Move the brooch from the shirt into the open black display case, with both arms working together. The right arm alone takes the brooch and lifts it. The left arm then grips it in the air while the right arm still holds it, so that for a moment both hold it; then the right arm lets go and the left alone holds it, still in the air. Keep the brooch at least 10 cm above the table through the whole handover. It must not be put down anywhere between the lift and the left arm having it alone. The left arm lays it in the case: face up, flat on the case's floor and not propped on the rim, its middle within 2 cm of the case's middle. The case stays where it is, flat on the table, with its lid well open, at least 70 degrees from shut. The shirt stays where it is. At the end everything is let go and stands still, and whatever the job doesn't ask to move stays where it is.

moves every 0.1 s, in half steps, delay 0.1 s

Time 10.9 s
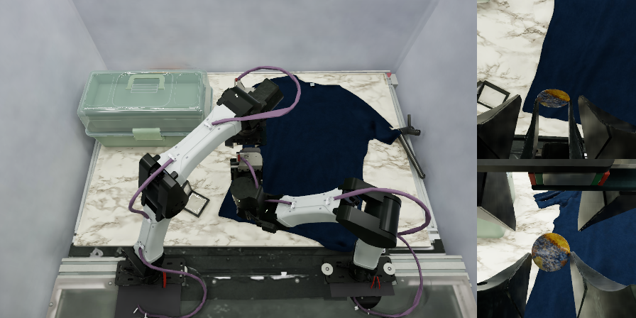C561 R505702369498508600600500502041 L505696377497590542600501504060

L497498497
L497498497
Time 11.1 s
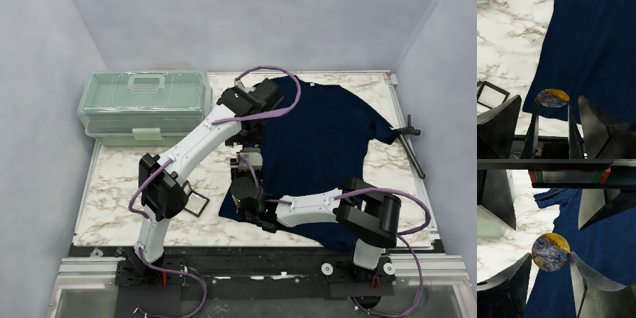C561 R505702369498508600600500502041 L504695376497591542600501504060

hold
hold
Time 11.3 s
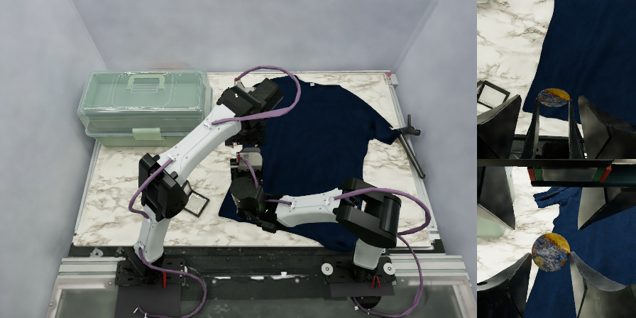C561 R505702369498508600600499502041 L504695376497591542600501504060

hold
hold
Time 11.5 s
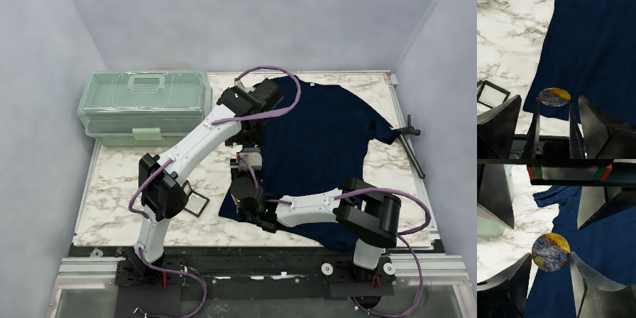C561 R505702369498508600600499502041 L504695376497591542600501504060

hold
hold
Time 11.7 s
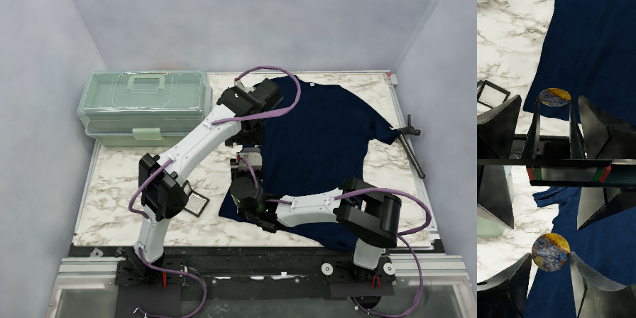C561 R505702369498508600600499502041 L504695376497591542600501504060

hold
hold
